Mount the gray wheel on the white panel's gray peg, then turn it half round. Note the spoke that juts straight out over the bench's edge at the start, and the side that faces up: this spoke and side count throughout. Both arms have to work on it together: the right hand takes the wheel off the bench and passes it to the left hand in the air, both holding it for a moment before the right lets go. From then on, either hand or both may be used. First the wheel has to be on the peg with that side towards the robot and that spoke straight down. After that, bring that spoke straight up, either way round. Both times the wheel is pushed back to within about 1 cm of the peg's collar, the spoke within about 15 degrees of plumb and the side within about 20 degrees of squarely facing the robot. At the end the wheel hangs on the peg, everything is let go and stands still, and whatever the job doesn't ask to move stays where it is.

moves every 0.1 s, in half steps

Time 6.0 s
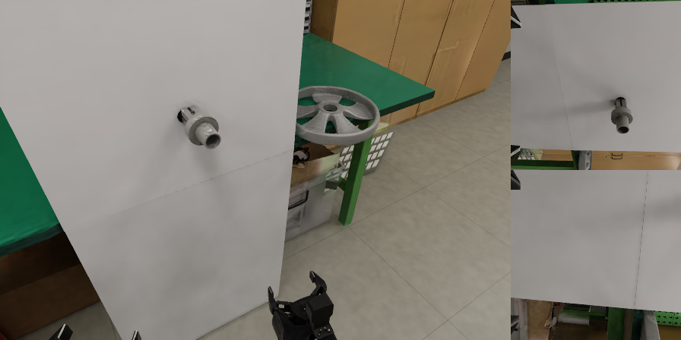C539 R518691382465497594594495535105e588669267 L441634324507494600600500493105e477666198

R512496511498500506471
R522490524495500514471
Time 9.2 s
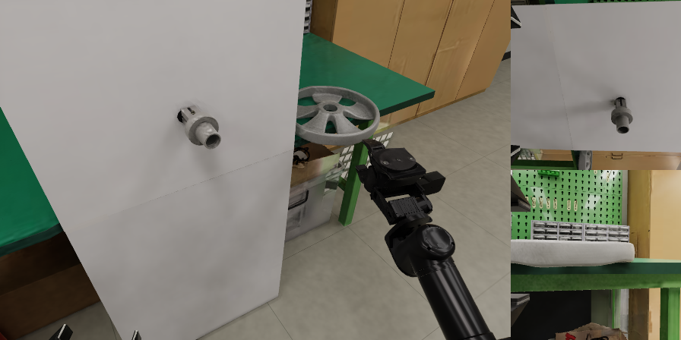C539 R569638440476500597500600500077e597656303 L441634324507494600600500493105e477666198

R500498500
hold
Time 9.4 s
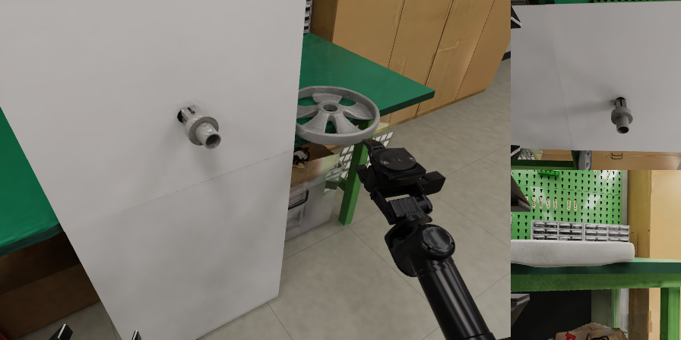C539 R569638440476500597500600500077e597656303 L441634324507494600600500493105e477666198

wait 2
R498500513
R495500526
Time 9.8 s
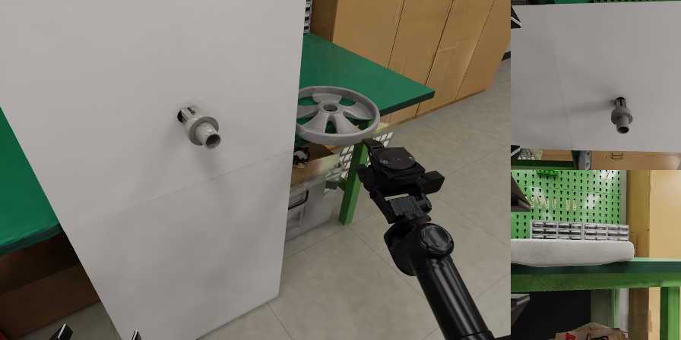C539 R569639442476500597500600500077e597655304 L441634324507494600600500493105e477666198

R490498540
R486496549
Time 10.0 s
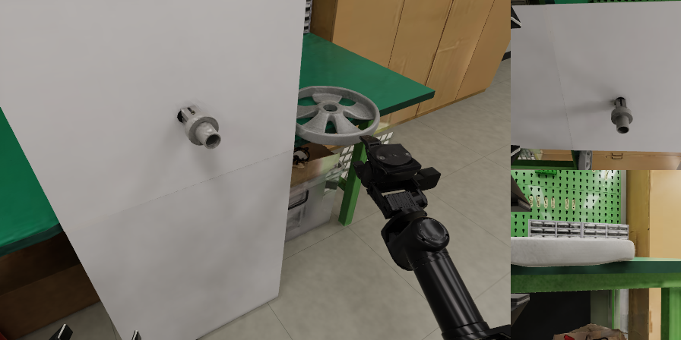C539 R568639446476500597500600500077e595653308 L441634324507494600600500493105e477666198

R489498532
R491496528
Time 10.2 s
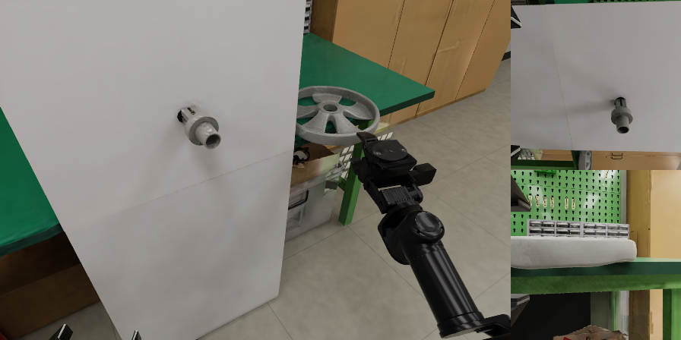C539 R567639449476500597499600500077e594650311 L441634324507494600600500493105e477666198

R492498531
R492496531
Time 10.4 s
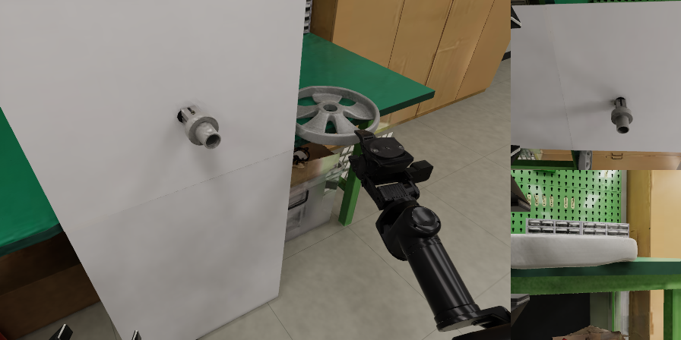C539 R567639452476500597500600500077e593648314 L441634324507494600600500493105e477666198

R493496520
R494498515
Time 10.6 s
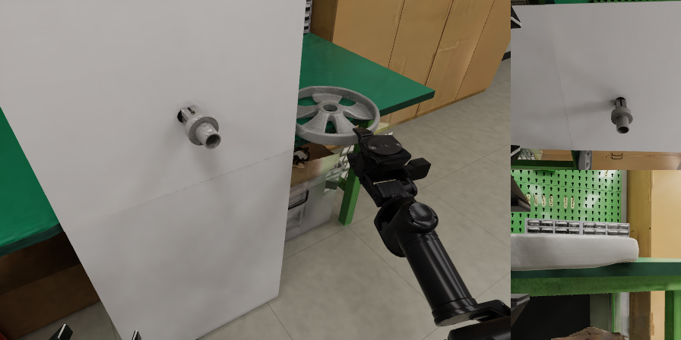C539 R566639454476500597499600500077e592646315 L441634324507494600600500493105e477666198

R495500516
R495498516
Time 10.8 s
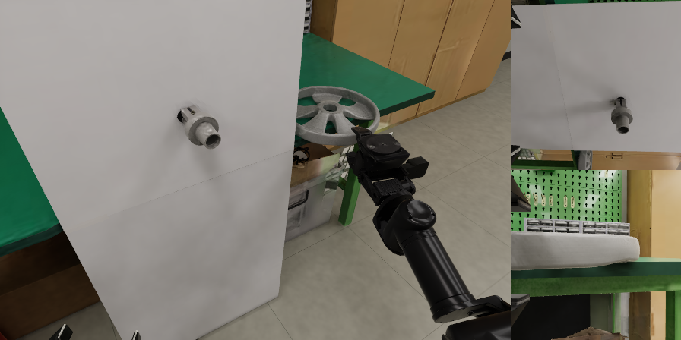C539 R566639456476500597499600500077e592645317 L441634324507494600600500493105e477666198

R495498516
R496498512
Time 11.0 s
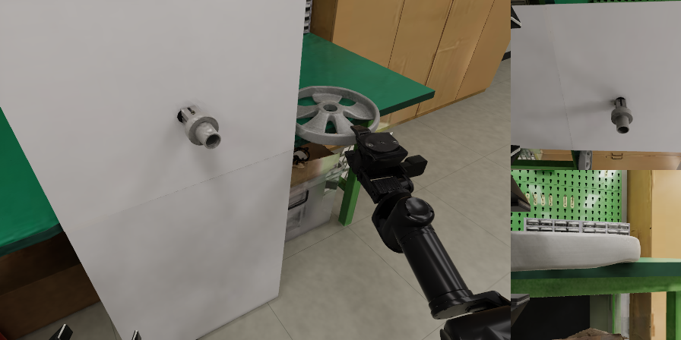C539 R565639457476500597499600500077e591643318 L441634324507494600600500493105e477666198

R497498510
R496498512
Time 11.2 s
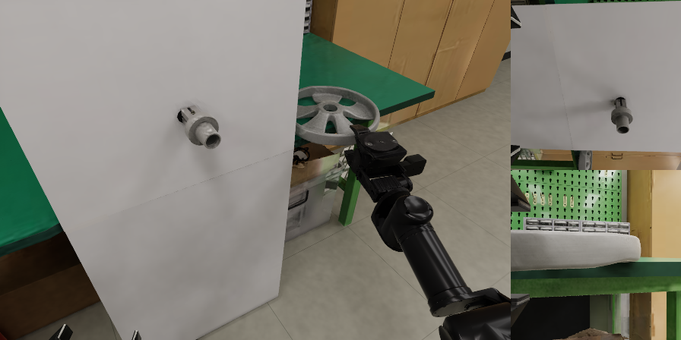C539 R565639458476500597499600500077e590642319 L441634324507494600600500493105e477666198

R497498510
R499498504
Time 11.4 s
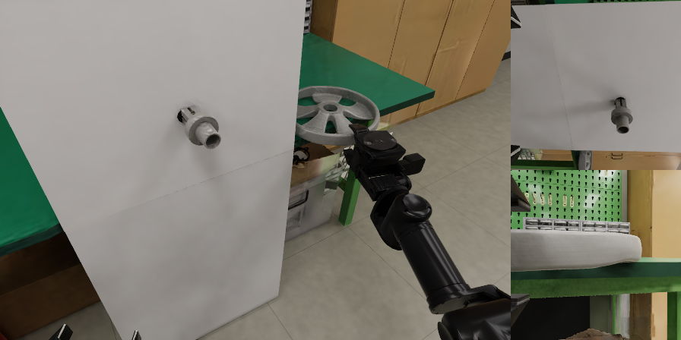C539 R565639459476500597499600500077e590642320 L441634324507494600600500493105e477666198

hold
hold
hold
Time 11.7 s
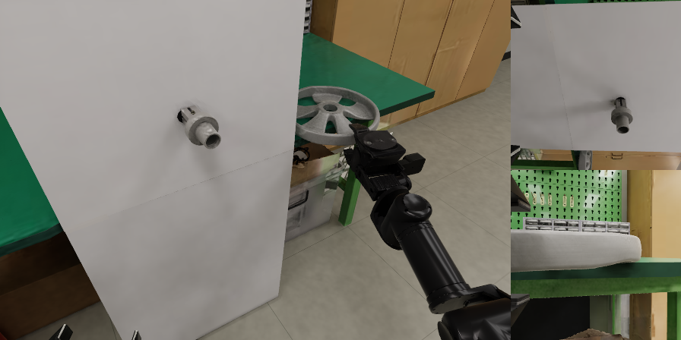C539 R565639459476500597499600500077e590641320 L441634324507494600600500493105e477666198

R500498500502500501460
R500498500502500501460
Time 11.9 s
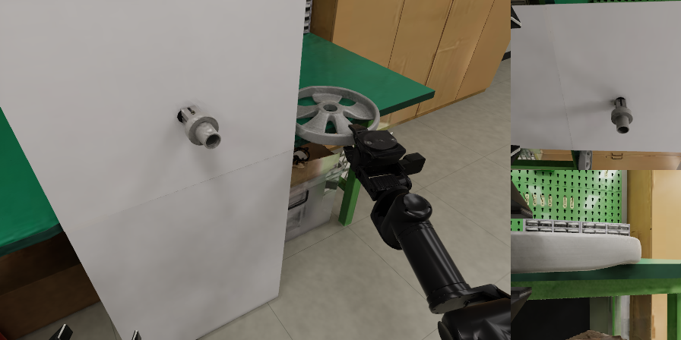C539 R565638459476500597499600500055e590641320 L441634324507494600600500493105e477666198

R500500500500500500460
R498500499500500500460
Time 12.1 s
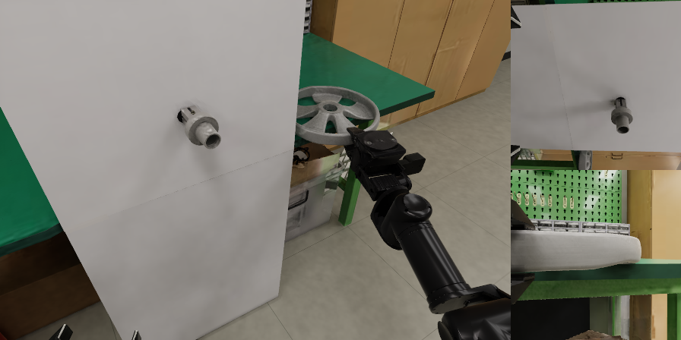C539 R565638459476500597499600500038e590641320 L441634324507494600600500493105e477666198

R498498499500500500463
R500498500500500500463
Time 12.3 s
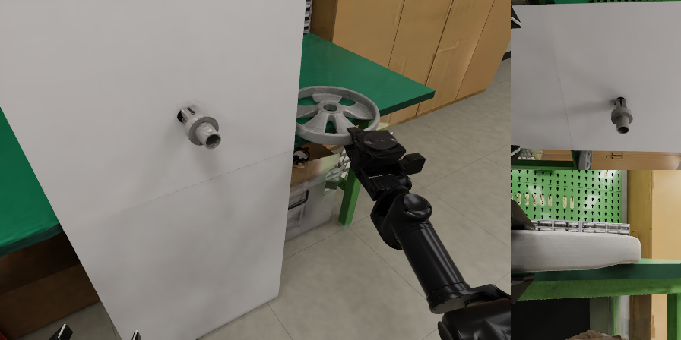C539 R565638459476500597499600500038e590641320 L441634324507494600600500493105e477666198

R501494498500500500463
R504488495
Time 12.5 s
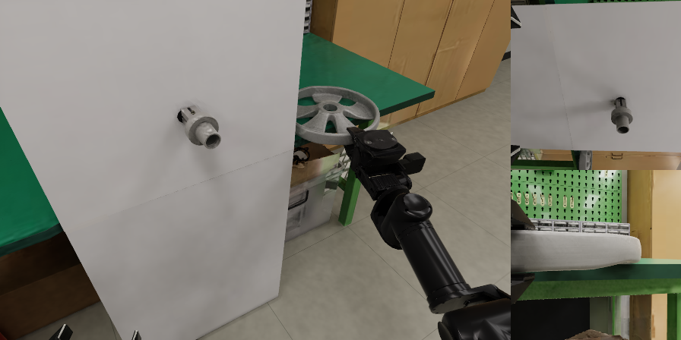C539 R565638459476500597500600500038e590642320 L441634324507494600600500493105e477666198

R507476490
R510464490
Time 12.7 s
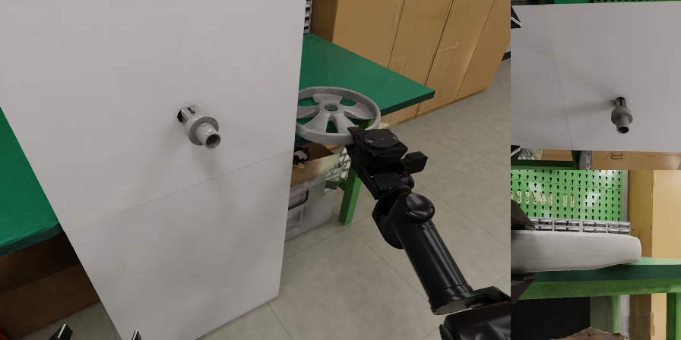C539 R565637458476502597500600498038e591643319 L441634324507494600600500493105e477666198

R512458491
R512456491
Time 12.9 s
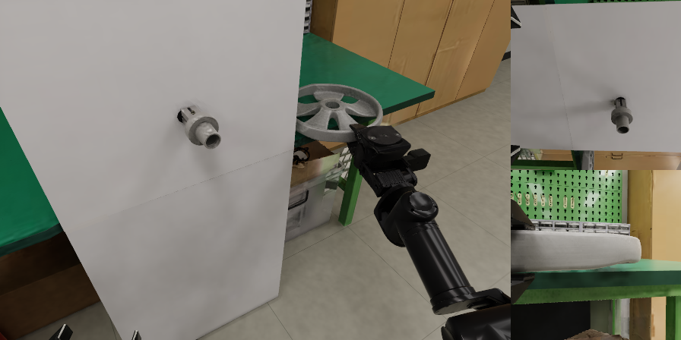C539 R566634457476501597500600498038e592643318 L441634324507494600600500493105e477666198

R511470496
R507480498
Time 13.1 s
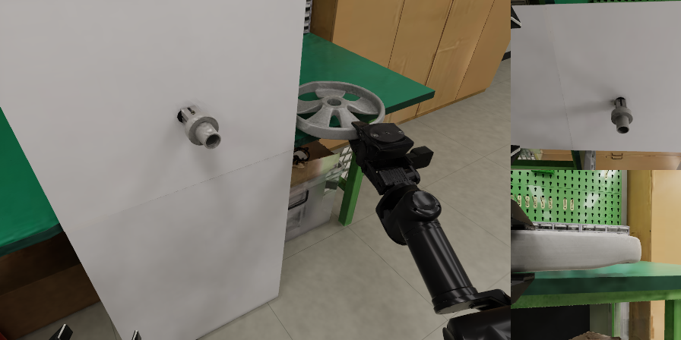C539 R567632456476501597500600499038e592643318 L441634324507494600600500493105e477666198

R503488500
R503488500
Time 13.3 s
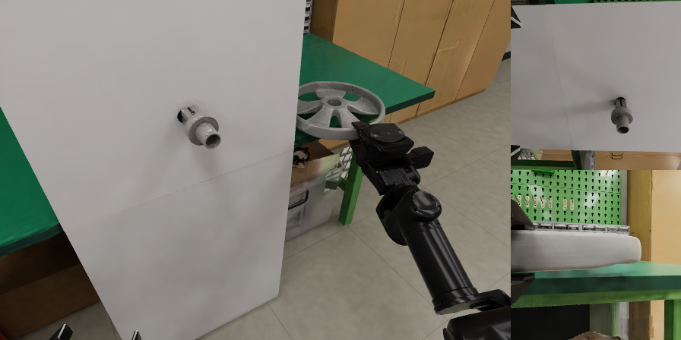C539 R567632456476501597500600499038e592644318 L441634324507494600600500493105e477666198

R503488500
R502488501
R502488501
R502488501
R502486501
R502486501
R503488500
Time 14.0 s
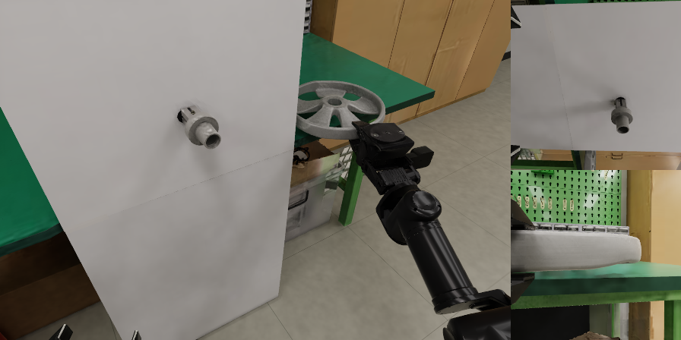C539 R567632456476501597500600499038e592643318 L441634324507494600600500493105e477666198

R503492500
R502494501
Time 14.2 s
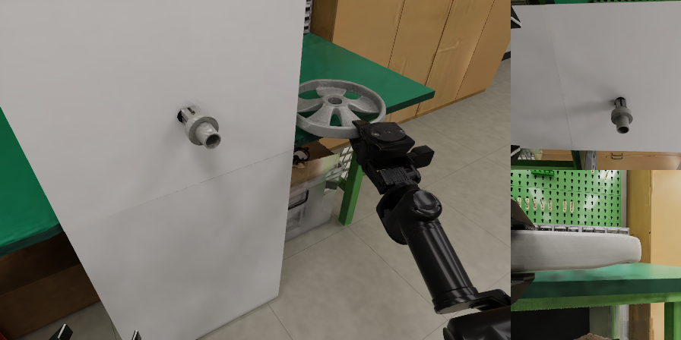C539 R567631456476500597499600500038e592643318 L441634324507494600600500493105e477666198

hold
hold
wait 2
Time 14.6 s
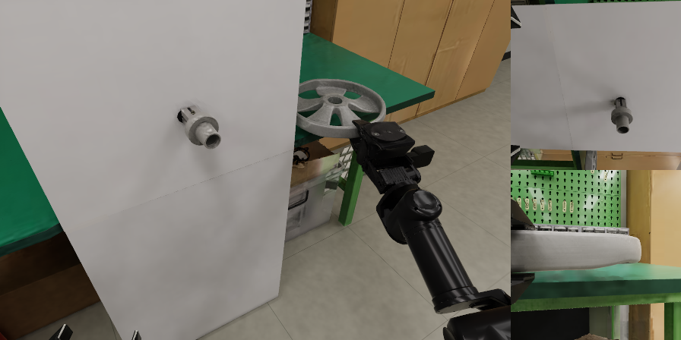C539 R567631456476500597499600500038e592644318 L441634324507494600600500493105e477666198

R511500486504500501490 L500500500500500500460
R520504473507498500490 L500500500500500500460
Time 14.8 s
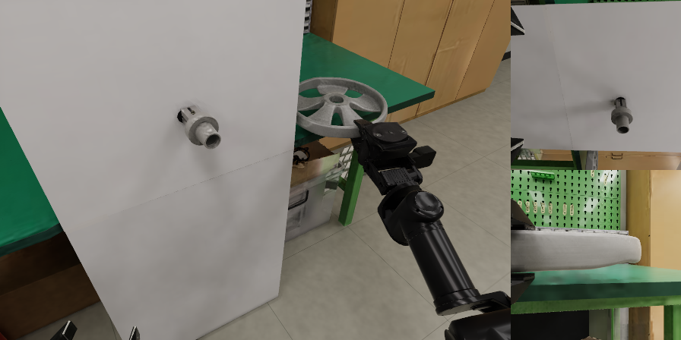C539 R568630455476498597499600502038e594645317 L441634324507494600600500493086e476666197

R532510454510498503490 L500500500500500500460e474492481
R536514442513498502490 L500500500500500500473e468490476
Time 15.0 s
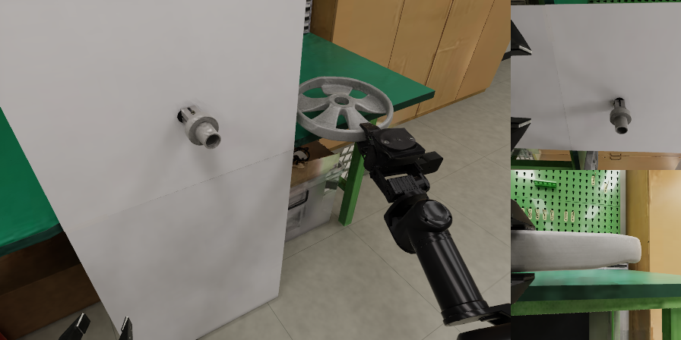C539 R571630450475493597498600507038e597649312 L440633323507494600600500493059e474666196

R535516436513496502490 L500502500499500502486
R533518435513496502490 L502502501500500500494
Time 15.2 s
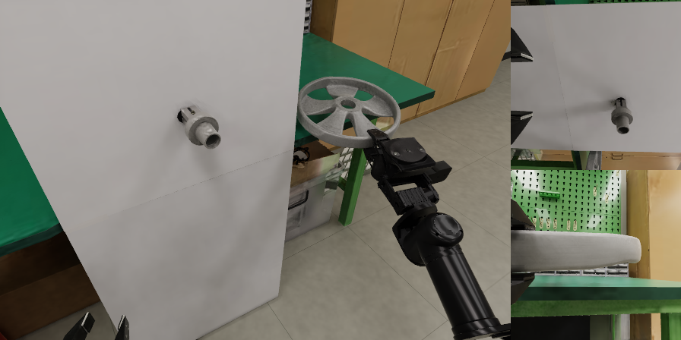C539 R574631445474488596496599511038e599652308 L440634323507494600600500493051e473665195

R530516435513498502490
R527516433515496504490 Le478492486
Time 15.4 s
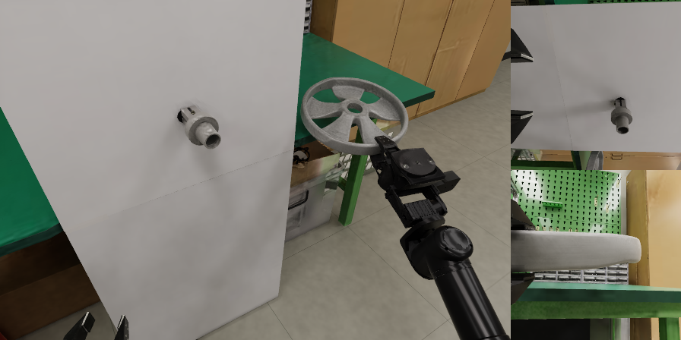C539 R578631437473481594495598518038e603656301 L440634323507494600600500493050e472665194

R521516431518496503490 Le475490484
R521516431516496502490
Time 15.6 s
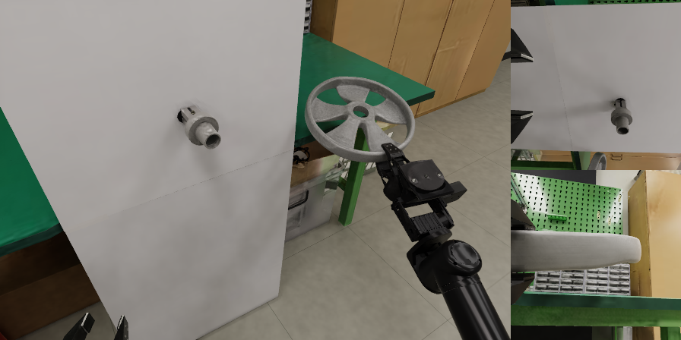C539 R579632430472474592493597525038e605659295 L440634323507494600600500493050e470664193

R512516430516496502490
R508514429519496504490
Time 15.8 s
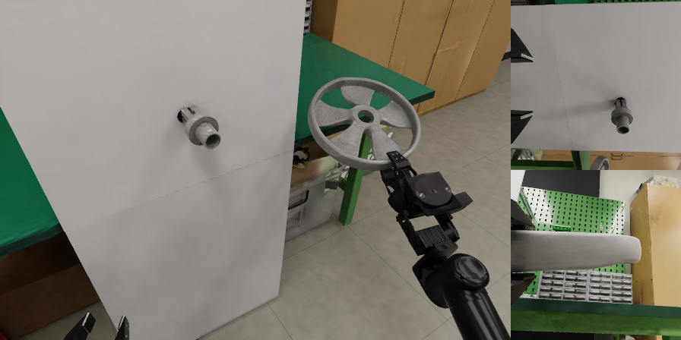C539 R581632423471467590491594532038e607662289 L441634323507494600600500493050e470664193

R496514428519496504490
R492516430519496501490 Le484494491
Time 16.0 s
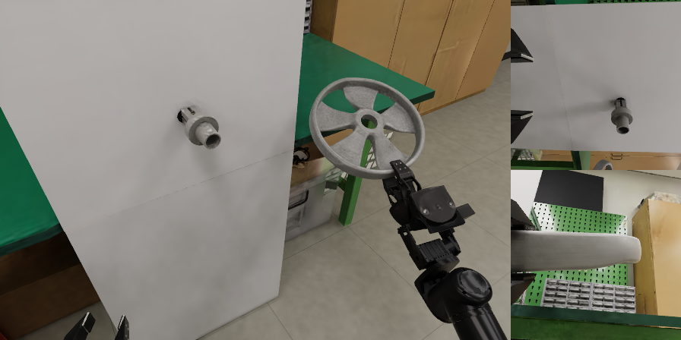C539 R580633416471459586489591540038e607663283 L440634323507494600600500493050e469664192

R484512431520494503490 L506494505497498498500e482492497
R477512433519494504490e518506459 L512490511494496498500
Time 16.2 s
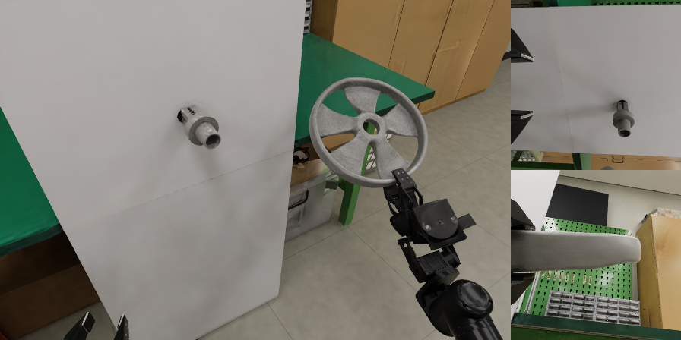C539 R579633409470451582487587547038e608664279 L441634324505496600600499495050e468663192

R465512437519494504490e516504465 L524478515492494497500
R455514439520494503490 L526474519491492496500
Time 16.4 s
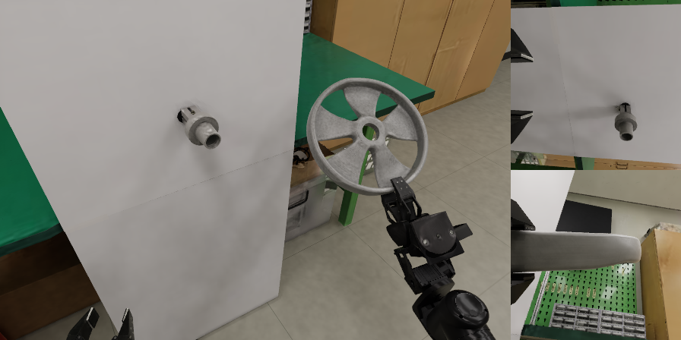C539 R575633403469444577484583554038e609665276 L442632326502500600600497498050e468663195

R452512444518494503490 L530468520492492494500
R451510449516496505490 L529468519492492494500
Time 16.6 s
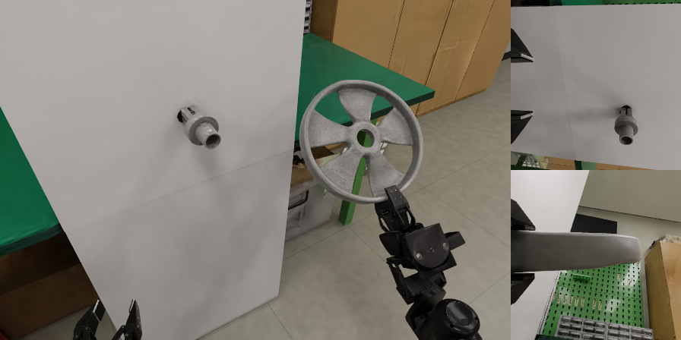C539 R570634397469438572482578560038e607666274 L445630328498504600600495502050e468663199

R449506452519496504490e502500494 L529468519492492494500e490490537
R443506456518494506490e508498503 L527470520492490494500e487486540
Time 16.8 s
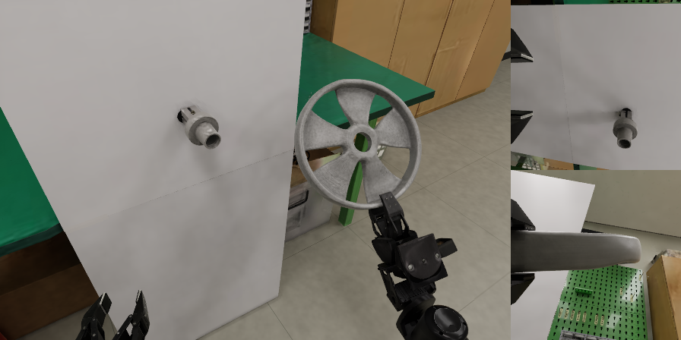C539 R567633393470433568481574565038e607666273 L447628329496506600600492505050e467662202

R435512460516494502490 L527472520491492496500
R434512461514494501490 L530470520491492496500
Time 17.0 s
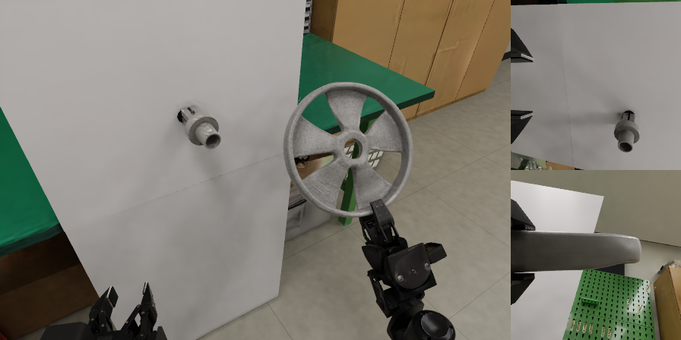C539 R559634388469427561478568570038e605666274 L449626332491512599599490510050e468661208

R435504467515496504490 L526468519491490496500
R437502468516496505490e485500521 L527468520492492494500e502480558
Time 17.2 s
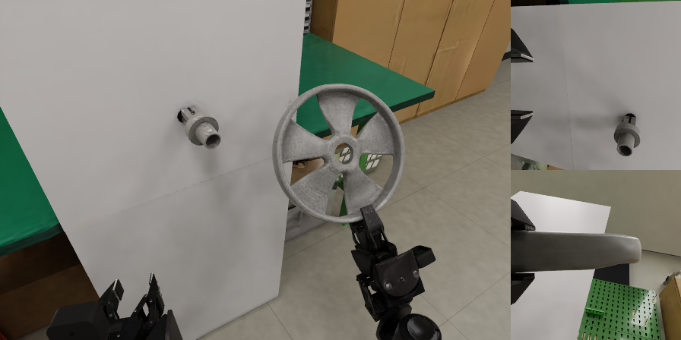C539 R555634385469424557477564573038e602667274 L451624333488515598598489514050e469660214

R434504471516494505490e487496528 L527468520492492494500e498476556
R427506474514494501490 L523474519489492494500
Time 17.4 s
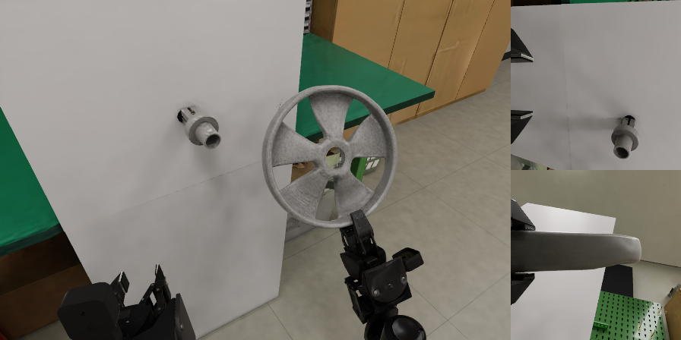C539 R547634381470419550474557578038e600666277 L454621335484520597597487519050e470657221

R428504476513496502490 L527472520490492493500
R431502476514496505490 L522470521492490494500
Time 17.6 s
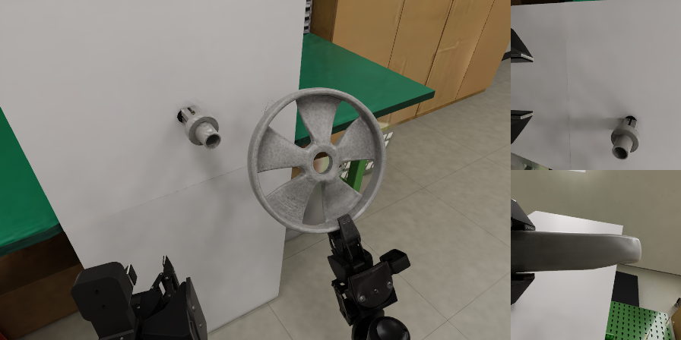C539 R540634378470416545473552581038e596667279 L457618337481524595596486523050e472654228

R431502479514496505490e468494536 L522472521490490493500e474462538
R430502480513496502490e470490540 L522476521489490494500e466458532
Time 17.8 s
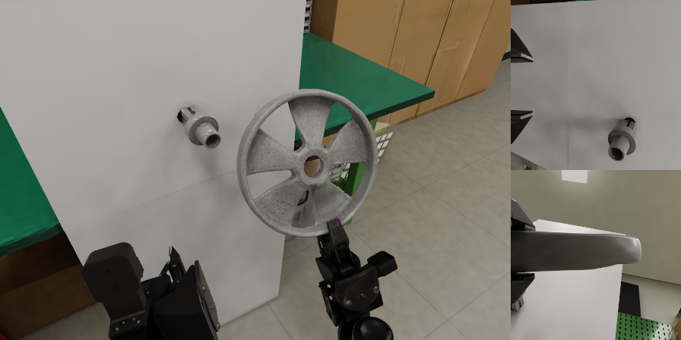C539 R534634376472413540471547583038e592666282 L459616339478528593595484527050e470650232

R423498476508496499490 L521476523489492494500
R427498474504496501490 L525478521489492494500
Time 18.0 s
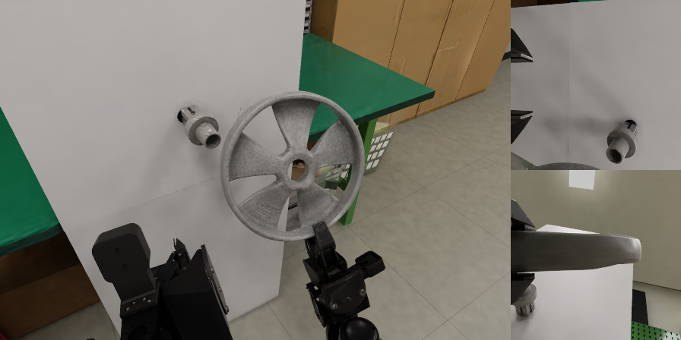C539 R528633374471412537471545584038e590666284 L461614341476532592594483530050e468647235

R433498470 L525476521489490494500
R434498471e477496508 L526478522489492494500e474454528
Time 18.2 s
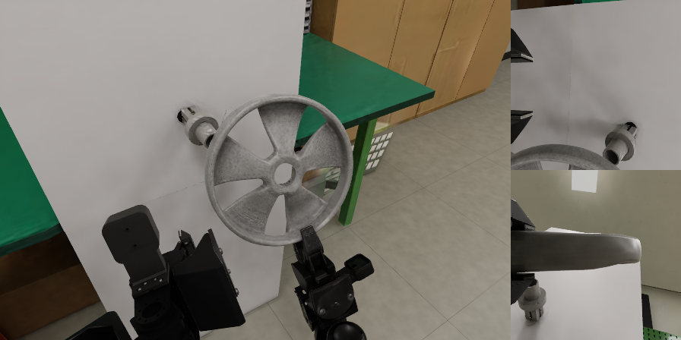C539 R520633370472411536470544585038e585665285 L464611343473537589592481536050e466642238

R459500482e498494516 L518484516495496496500e472468511
R459500482 L510490510497496500500
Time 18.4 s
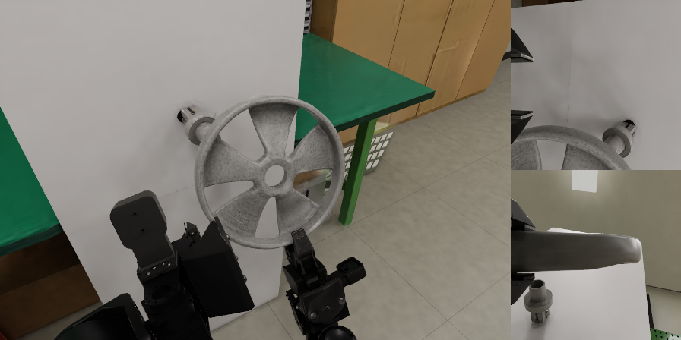C539 R517633369471411536470544585038e584665286 L465610344472539588591481538050e464639240

R459500482 L508494509496496499500
R457498481 L513490510497498498500e484476508
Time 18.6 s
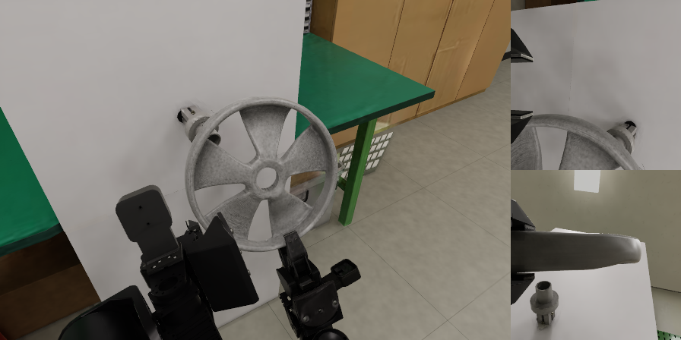C539 R513632367471411535469543585038e582665286 L466609345471540587590481539050e463637241

R473500490e496494515 L506494505e470476497
R478502493e502492521 L502498504496498502500
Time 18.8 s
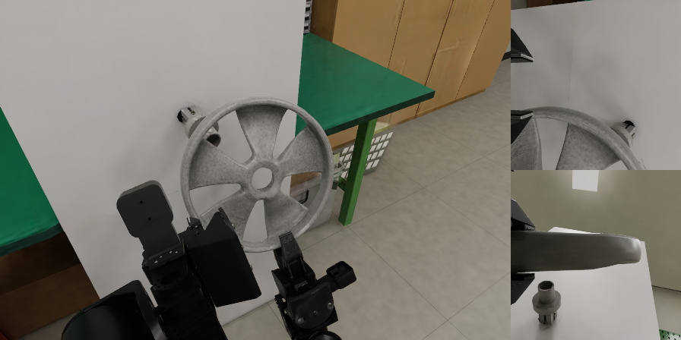C539 R511632366472411536469544584038e582664287 L466609346471541587590480540050e461635241

R474500488 L505498504
R474500488 L505494504e476480495
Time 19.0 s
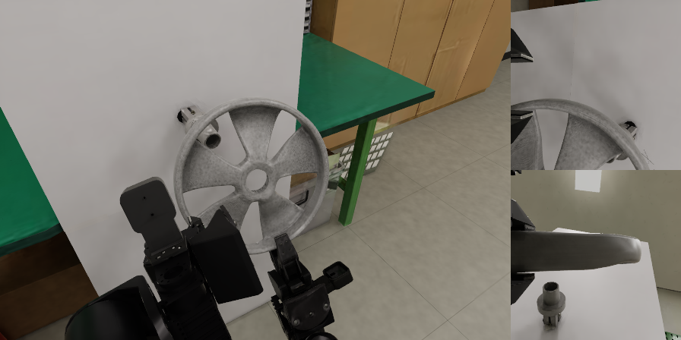C539 R508632365471411535469544585038e581664288 L467608346470542586589481540050e460634241

R480502493 L503498502e468478489
R483502492e499494514 L502498501499498502500
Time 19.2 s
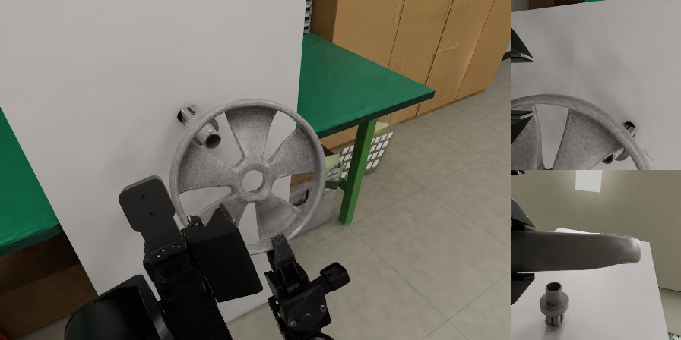C539 R507632365472411536469544584038e580664289 L467608346470542585589481541050e457632240

R483502492e501492518 L506500502
R480500490 L504498501e474480491
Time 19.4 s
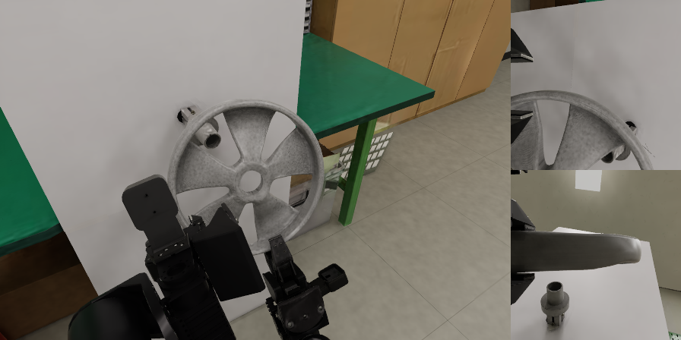C539 R506632364471411536469544584038e580663291 L467608346469543585589481541050e456631240

R482500491 Le465474484
R491502496
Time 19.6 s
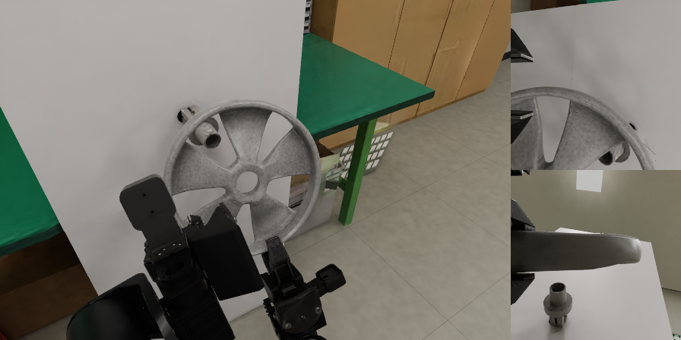C539 R505632363471411536469544584038e580663291 L467608346469543585589481542050e453629239

R494502498 L506500502
R496502499
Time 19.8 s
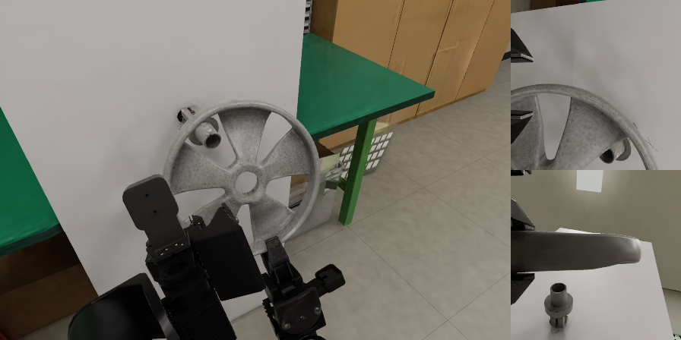C539 R504632363471411535469544584038e580663291 L467608346469543585589481542050e452628239

R496502499
R496502499
R497502498
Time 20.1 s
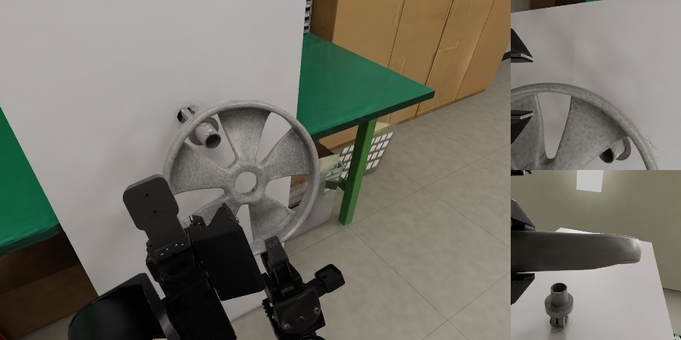C539 R504632363471411536469544584038e579663291 L467608346469543585589481541050e452628239

R498502499
hold
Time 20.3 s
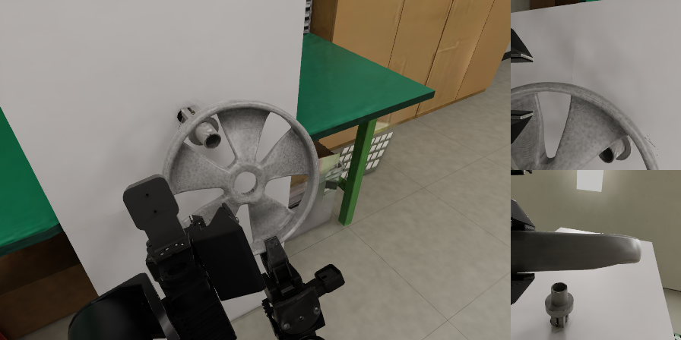C539 R504632363471411536469544584038e579663291 L467608346469542585589481541050e452628239

hold
L496502512
L491508523
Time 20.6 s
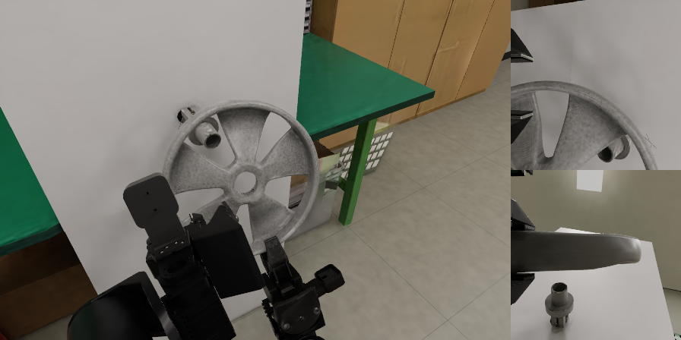C539 R504632363471411536469544584038e579663291 L467608348470542586589481541050e452628239

L486514529e482476497
L487514530e478472496
